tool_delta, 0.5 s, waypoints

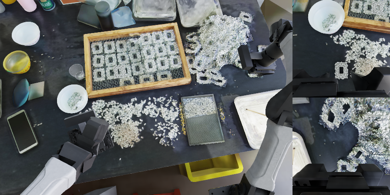R 473 735 384, -9 100 -1, -5 0 100, 32. L -187 731 83, -18 88 44, 94 2 34, 74. Camera 763, -1 94 34, 100 1 0

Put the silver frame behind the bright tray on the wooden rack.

R500495516501500500499 L495504516499501499499
